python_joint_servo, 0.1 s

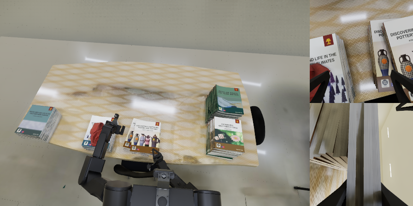R joints -6 7 49 -72 82 -18 12, 391 62 113, 83 56 -1, -1 3 100, 35. L joints 24 -38 -13 88 42 -6 -71, 509 344 235, 54 -14 -83, -26 -97 0, 99. Camera -101 42 1474, 57 3 -82, 7 -100 2
right.servo_j([-0.102, 0.129, 0.848, -1.260, 1.429, -0.319, 0.203])
right.gripper.move(0.035)
left.servo_j([0.416, -0.664, -0.219, 1.542, 0.740, -0.100, -1.233])
left.gripper.move(0.099)

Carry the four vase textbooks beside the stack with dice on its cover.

right.servo_j([-0.107, 0.148, 0.835, -1.363, 1.416, -0.336, 0.202])
right.gripper.move(0.000)
